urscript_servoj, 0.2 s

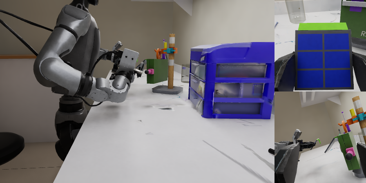R joints 12 -35 20 -14 62 -20 63, 172 -66 162, 35 83 44, 92 -23 -31, 65. L joints 40 49 46 -10 -56 5 -39, 212 345 136, 95 -21 -23, -22 -98 0, 60. Camera 85 -795 208, 14 97 -21, 99 -14 0
servoj([0.2055, -0.6068, 0.3439, -0.2418, 1.0774, -0.3498, 1.0959]) # right
rq_move(48) # right
servoj([0.7030, 0.8491, 0.7979, -0.1804, -0.9760, 0.0840, -0.6815]) # left
rq_move(65) # left

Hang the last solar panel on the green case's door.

rq_move(45) # right
servoj([0.6480, 0.9709, 0.7909, -0.2128, -1.0415, 0.1581, -0.6925]) # left
rq_move(195) # left
